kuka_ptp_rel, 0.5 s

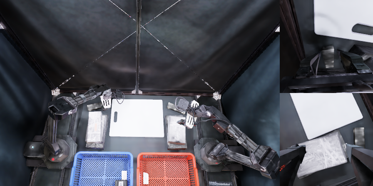R joints -47 -35 36 12 62 -27, 171 -251 238, 18 44 -88, 93 -37 0, 60. L joints 51 28 6 6 65 32, 327 235 17, -6 17 -98, -97 -26 2, 59. Camera -211 -1 1255, 46 -2 -89, 1 -100 3

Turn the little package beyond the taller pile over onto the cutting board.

L: PTP_REL {A1 0.05, A2 -0.12, A3 0.23, A4 -0.03, A5 -0.22, A6 0.00}
L: GRIP(37.7)
